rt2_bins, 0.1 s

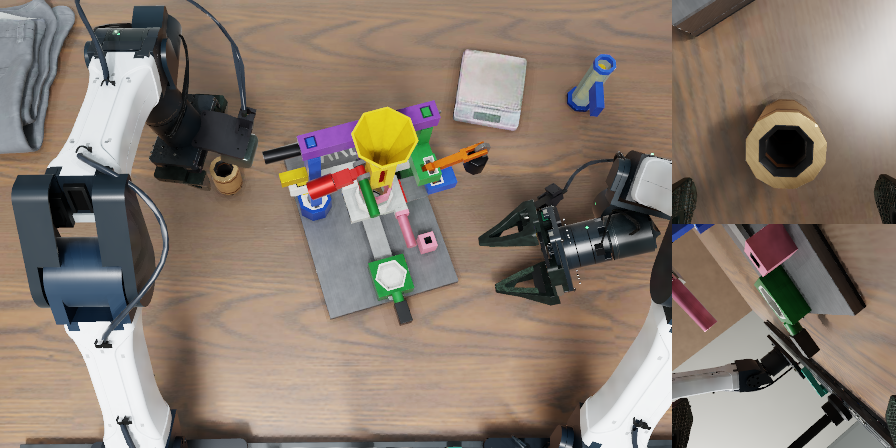R 257 -178 78, -13 92 -36, -49 -38 -79, 91. L 409 212 85, -5 -25 -97, -98 22 -1, 81. Camera 22 38 925, 33 0 -95, 0 -100 0

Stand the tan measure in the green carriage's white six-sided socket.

0 128 128 128 128 128 128 1 128 127 126 128 128 128 27
